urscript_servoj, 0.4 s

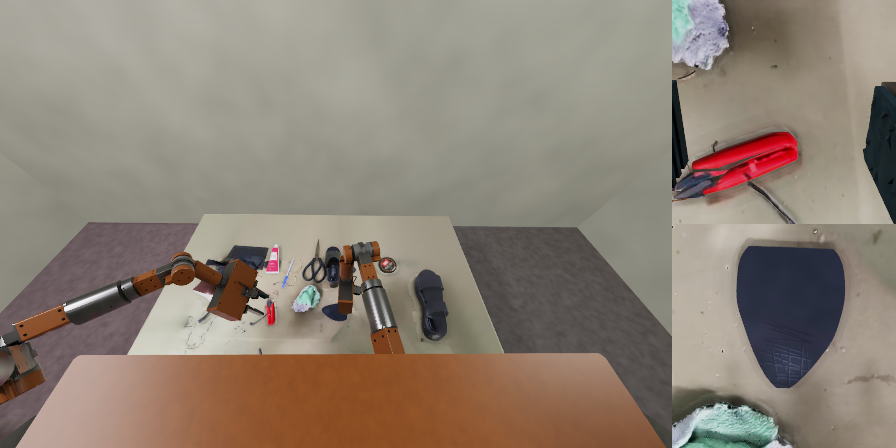R joints 118 -123 -83 -62 -32 91 103, 392 -25 132, 0 1 -100, -100 6 0, 88. L joints -106 -49 147 -111 -58 63 47, 355 256 176, -5 -50 -86, -99 11 0, 49. Torso joints 142. Base. Camera 58 -1 928, 65 1 -76, 0 -100 -1
servoj([2.0649, -2.1435, -1.4558, -1.0782, -0.5511, 1.5901, 1.7988]) # right
rq_move(0) # right
servoj([-1.8575, -0.8511, 2.5582, -1.9311, -1.0065, 1.0913, 0.8230]) # left
rq_move(113) # left
set_torso([0.142])
set_base([0.000, 0.000, 0.0000])

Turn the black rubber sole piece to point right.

servoj([2.0649, -2.1428, -1.4558, -1.0755, -0.5511, 1.5882, 1.7988]) # right
servoj([-1.8570, -0.8514, 2.5582, -1.9290, -1.0065, 1.0927, 0.8229]) # left
rq_move(116) # left
set_torso([0.124])
set_base([0.000, 0.000, 0.0004])
